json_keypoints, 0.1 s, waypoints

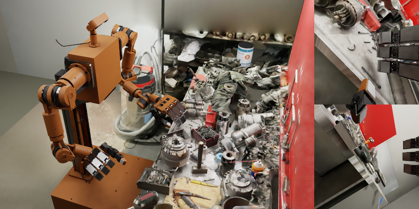R 320 -428 89, 93 -1 -36, 0 100 -2, 114, tips -129 -30 147, -226 -162 111, -204 -195 107, -177 -221 95. L 461 74 25, 33 13 -93, 93 14 35, 40, tips -134 62 126, -135 107 126, -111 134 126, -86 158 114. Camera 915 -1471 1281, -28 78 -56, 94 34 0
{"right": {"points": [207.7, -427.2, 132.0, 319.8, -494.8, 90.1, 319.4, -360.8, 87.2], "thumb": [-128.9, -30.1, 147.4], "index": [-226.4, -162.4, 111.1], "middle": [-204.3, -195.2, 107.4], "ring": [-176.8, -221.4, 94.7]}, "left": {"points": [420.7, 58.5, 137.3, 488.5, 78.2, 35.8, 433.0, 69.8, 14.8], "thumb": [-134.3, 62.5, 126.0], "index": [-135.2, 107.5, 125.9], "middle": [-110.6, 133.7, 125.6], "ring": [-86.3, 158.0, 114.4]}}

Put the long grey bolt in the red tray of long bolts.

{"right": {"points": [205.8, -428.4, 130.3, 317.9, -495.9, 88.4, 317.4, -362.0, 85.4], "thumb": [-129.0, -29.9, 147.4], "index": [-226.4, -162.3, 111.1], "middle": [-203.8, -194.9, 107.9], "ring": [-176.4, -221.1, 95.1]}, "left": {"points": [416.1, 58.0, 135.5, 483.7, 77.5, 33.9, 429.0, 68.9, 13.1], "thumb": [-134.3, 62.8, 125.7], "index": [-135.3, 107.6, 125.8], "middle": [-111.3, 134.4, 125.6], "ring": [-86.8, 158.6, 114.3]}}
